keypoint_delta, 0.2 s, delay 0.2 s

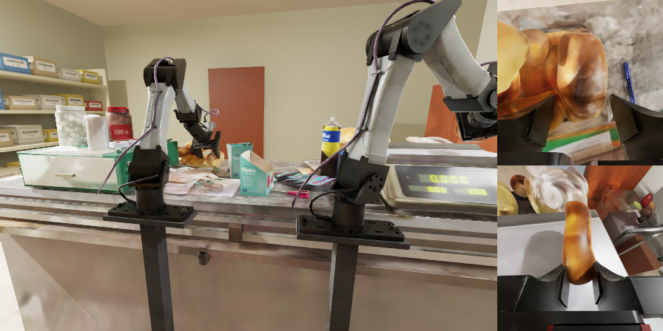R 663 67 671, 54 24 81, 84 -27 -48, 30. L -181 194 1053, 36 69 63, 92 -15 -36, 87. Camera 243, 0 22 97, 100 0 0

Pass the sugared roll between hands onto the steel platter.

R499538500505502495494508501 L508519514501499503491498503
